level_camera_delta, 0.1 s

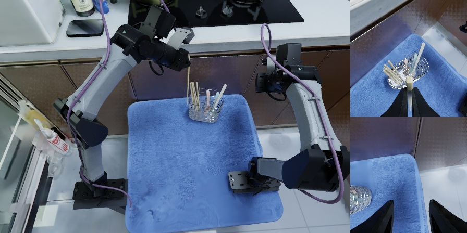R 330 586 504, 4 81 58, 100 0 -7, 35. L 32 477 510, 62 69 37, 69 -26 -67, 4. Camera 840, -1 85 53, 100 1 0

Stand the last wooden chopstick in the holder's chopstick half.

R500500500500500500501 L538491533528508488496
